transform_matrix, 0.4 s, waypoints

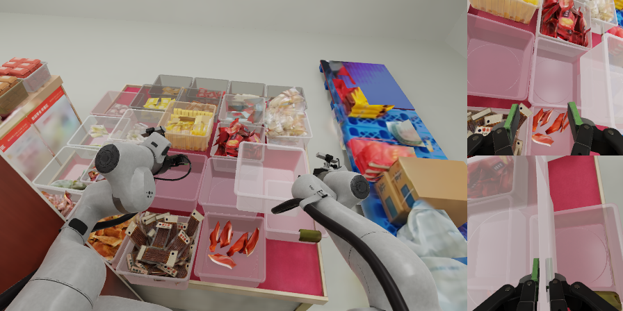R 545 -263 375, 60 22 -77, -2 -96 -29, 12. L 471 235 510, 63 -22 -74, 9 -93 35, 65. Camera -101 3 1191, 68 3 -73, 8 -100 3
right matrix: 0.797 -0.016 0.604 0.545 -0.188 -0.957 0.222 -0.263 0.575 -0.290 -0.765 0.375; gripper: 0.012
left matrix: 0.771 0.090 0.630 0.471 0.290 -0.931 -0.222 0.235 0.567 0.354 -0.744 0.510; gripper: 0.065

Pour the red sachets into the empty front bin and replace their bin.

right matrix: 0.794 0.042 0.606 0.594 -0.130 -0.962 0.238 -0.316 0.594 -0.268 -0.759 0.384; gripper: 0.000
left matrix: 0.818 0.019 0.575 0.465 0.171 -0.962 -0.211 0.228 0.549 0.271 -0.791 0.507
